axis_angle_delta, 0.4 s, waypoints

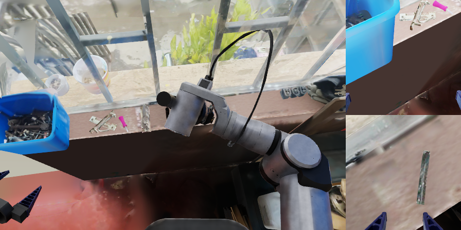R 494 -78 50, 41 -21 -89, -44 -90 1, 36. L 244 413 180, 74 -31 -59, -39 -92 -1, 103. Camera 151 0 850, 39 2 -92, 0 -100 -2

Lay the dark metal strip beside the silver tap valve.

right position: 0.3 -2.2 0.1; rotation: -0.08 -0.34 -0.94 7.6; gripper: 3.8
